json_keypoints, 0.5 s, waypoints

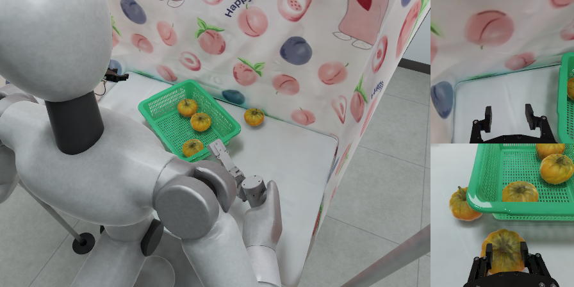R 279 -101 70, 34 75 -57, 91 -42 0, 42. L 469 353 186, 84 -12 -52, -14 -99 0, 51. Camera -207 -351 960, 54 25 -80, 41 -91 0
{"right": {"points": [237.6, -191.1, 138.1, 250.4, -88.4, 69.9, 306.7, -114.3, 69.6]}, "left": {"points": [367.4, 367.2, 249.1, 463.6, 317.7, 186.4, 473.5, 387.5, 186.1]}}

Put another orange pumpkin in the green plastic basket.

{"right": {"points": [240.0, -187.9, 138.1, 270.8, -93.4, 70.1, 289.1, -101.5, 70.0]}, "left": {"points": [367.3, 367.2, 248.8, 463.6, 317.8, 186.1, 473.5, 387.7, 185.8]}}
